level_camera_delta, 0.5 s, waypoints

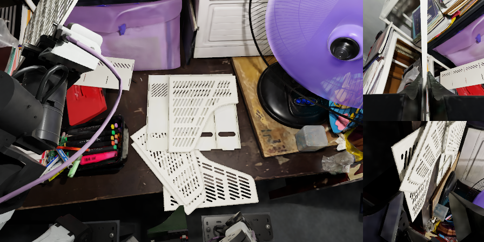R -5 752 9, -11 49 87, -3 -87 49, 69. L -232 345 286, -5 1 100, 70 71 3, 5. Camera 821, 0 93 37, 100 0 0

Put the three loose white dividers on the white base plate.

R519525486502509496501 L500500500500500500495
